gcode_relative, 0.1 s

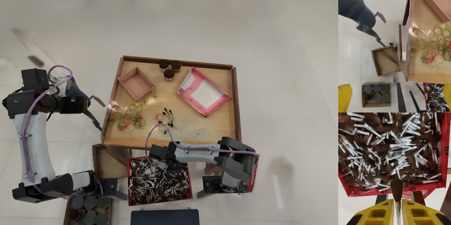R 85 -66 12, -2 -4 -100, 100 -6 -2, 8. L 272 346 306, 47 -3 -88, -1 -100 2, 94. Camera -107 -20 970, 46 -3 -89, -2 -100 2

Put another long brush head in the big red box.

T1 G91 G1 X-4.4 Y-0.9 Z-25.0 A-0.2 B0.2 C-0.1 S0.0
